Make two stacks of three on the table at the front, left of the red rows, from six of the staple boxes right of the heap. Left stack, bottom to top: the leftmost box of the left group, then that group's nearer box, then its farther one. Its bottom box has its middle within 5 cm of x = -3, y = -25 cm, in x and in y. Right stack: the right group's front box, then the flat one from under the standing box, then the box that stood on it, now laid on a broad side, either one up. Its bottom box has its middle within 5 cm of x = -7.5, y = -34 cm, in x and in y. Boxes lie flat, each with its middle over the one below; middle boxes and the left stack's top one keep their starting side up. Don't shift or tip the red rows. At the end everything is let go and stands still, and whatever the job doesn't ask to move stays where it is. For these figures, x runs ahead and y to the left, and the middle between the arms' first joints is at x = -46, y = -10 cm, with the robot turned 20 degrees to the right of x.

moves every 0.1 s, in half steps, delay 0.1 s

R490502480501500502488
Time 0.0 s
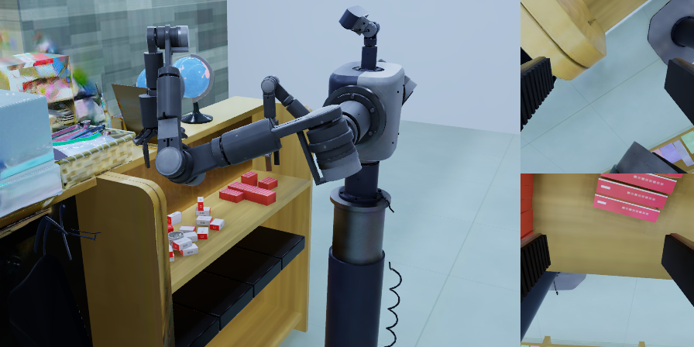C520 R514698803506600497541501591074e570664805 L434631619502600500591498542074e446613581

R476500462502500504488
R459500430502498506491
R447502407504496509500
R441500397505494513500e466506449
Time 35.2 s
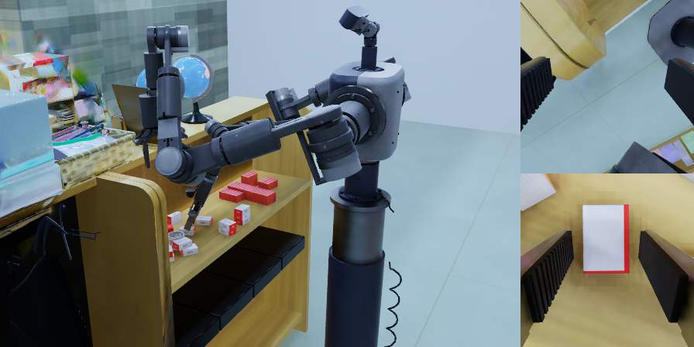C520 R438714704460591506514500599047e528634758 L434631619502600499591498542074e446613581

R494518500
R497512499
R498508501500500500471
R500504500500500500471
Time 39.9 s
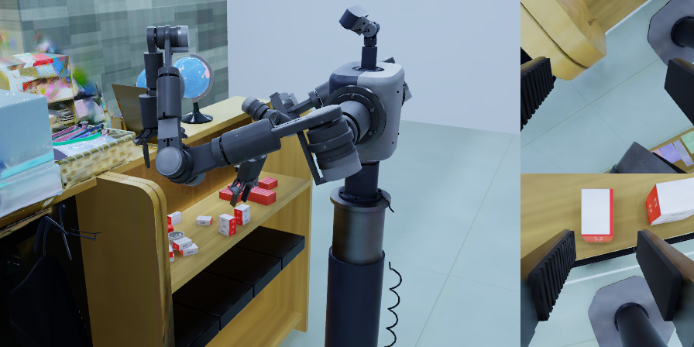C520 R481690700470591527567500574043e529636750 L434631619502600499591498542074e446613581

hold
hold
hold
hold
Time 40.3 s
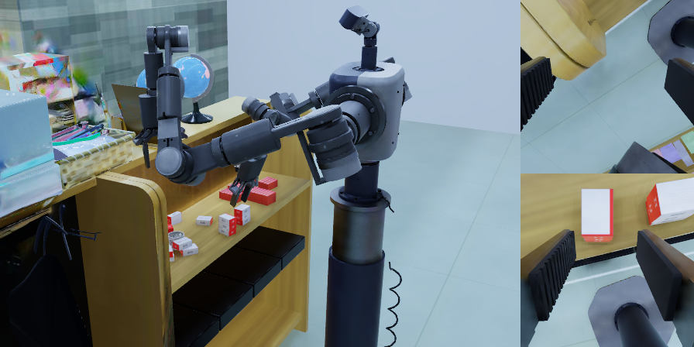C520 R481690700470591527567500574043e529636750 L434631619502600499591498542074e446613581

done
